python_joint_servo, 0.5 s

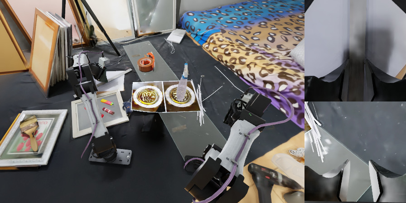R joints -37 42 34 -40 -10 -10, 185 -339 129, 64 -26 -72, -38 -93 0, 33. L joints 29 148 133 -64 41 66, 503 407 30, 44 -51 -74, -68 -73 9, 27. Camera -194 10 722, 61 6 -79, 10 -100 0
right.servo_j([-0.638, 0.728, 0.601, -0.691, -0.174, -0.183])
right.gripper.move(0.033)
left.servo_j([0.500, 2.589, 2.322, -1.112, 0.711, 1.149])
left.gripper.move(0.027)

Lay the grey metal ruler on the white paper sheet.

left.servo_j([0.511, 2.598, 2.313, -1.026, 0.723, 1.160])
left.gripper.move(0.000)
